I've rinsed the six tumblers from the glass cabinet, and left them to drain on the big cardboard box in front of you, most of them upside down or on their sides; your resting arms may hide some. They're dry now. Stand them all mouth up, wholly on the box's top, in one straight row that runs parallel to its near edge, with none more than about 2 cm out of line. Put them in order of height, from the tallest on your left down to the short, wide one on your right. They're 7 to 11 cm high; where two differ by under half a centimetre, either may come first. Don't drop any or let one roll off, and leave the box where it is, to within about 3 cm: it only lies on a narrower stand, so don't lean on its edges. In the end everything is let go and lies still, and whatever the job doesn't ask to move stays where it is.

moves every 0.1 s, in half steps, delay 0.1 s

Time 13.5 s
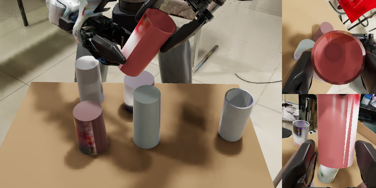C541 R499571356574514435439476425051e451555430 L504559354426562473438454564056e543529407

L500502502500500500460
hold
hold
hold
hold
R500500502500500500515
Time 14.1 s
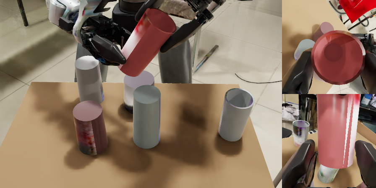C541 R499571356574514435439476425051e451555430 L504559354426562473438455564056e543529408

R500500502500500500515
R500498500500500500513
L500494496
L498494496
L498494496
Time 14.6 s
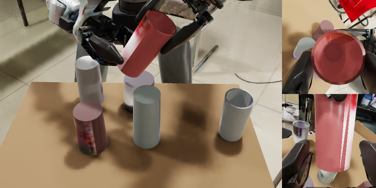C541 R499570356575514435439476425064e451556430 L504560355426562473438454564056e544530408

L500494498
R479498518 L511504517497504492490
R457494537 L521514536493510485490
R459490537509500489500 L532522553490514477490
R472484522518502475500 L534524561490516473490
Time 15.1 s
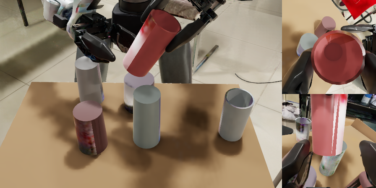C541 R494571361574515435438478425064e448556434 L508562359430567474437461568056e548533410

R483488515527504468500 L534524561488518473490
R481494515529506466500 L538528559488518473490
R481496515529504466500 L545534548488518475490
R481496513529504466500 L549536538488518475490
R477494508528504468500 L548546524488518475490
